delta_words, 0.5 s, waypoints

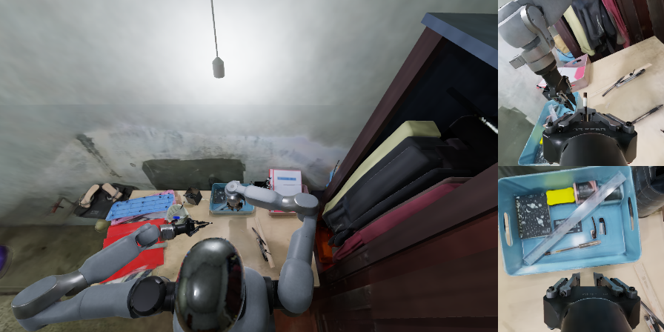R -65 1141 542, 0 99 11, 99 2 -12, 24. L -202 1025 410, 82 43 38, 13 50 -85, 6. Camera 1238, 1 79 62, 100 -2 0

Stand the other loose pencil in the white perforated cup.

R left 44 down 16 near 115 tipnear 7 cw 10 tipleft 2 open 1 L left 91 up 52 away 46 tipnear 5 ccw 25 tipright 23 close 6
